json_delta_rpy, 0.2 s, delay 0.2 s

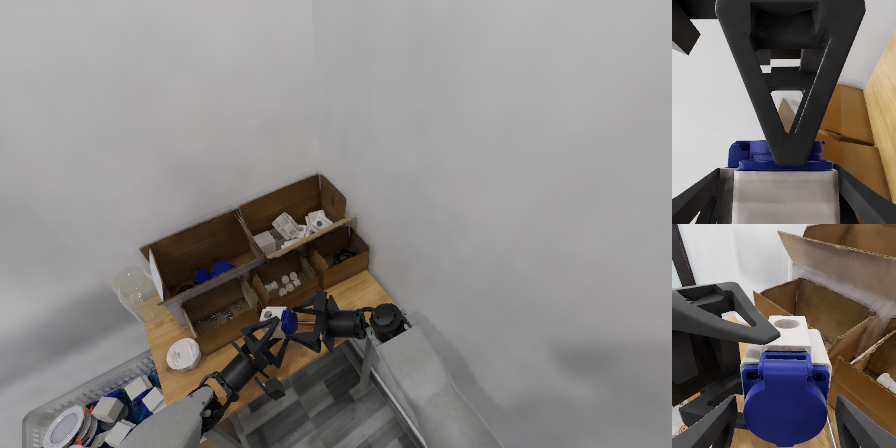R 486 156 134, 13 96 -25, 99 -13 0, 61. L 473 186 133, 73 -67 15, -2 -24 -97, 64. Base. Camera 158 57 836, 67 1 -75, 1 -100 0

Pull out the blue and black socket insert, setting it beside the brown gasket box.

{"right": {"position": {"x": -1.4, "y": 2.7, "z": 1.0}, "rotation": {"roll": 0.1, "pitch": 0.0, "yaw": 0.5}}, "left": {"grip": 0.26}}
